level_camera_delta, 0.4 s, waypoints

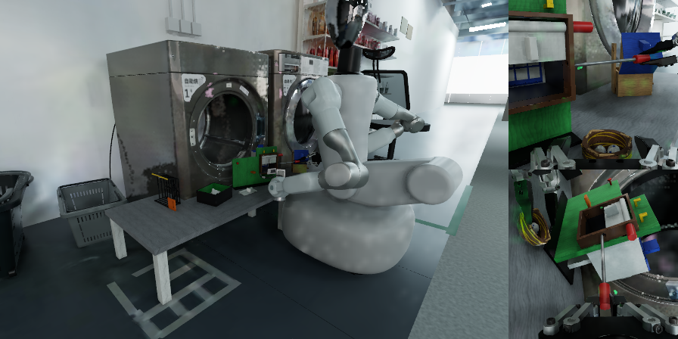R 264 404 1506, -97 20 14, -15 -93 32, 14. L 164 485 1389, 16 23 96, 99 -1 -16, 78. Camera 758, 0 29 96, 100 -1 0

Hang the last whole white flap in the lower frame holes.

R500500500500500500486 L494461460498497500496
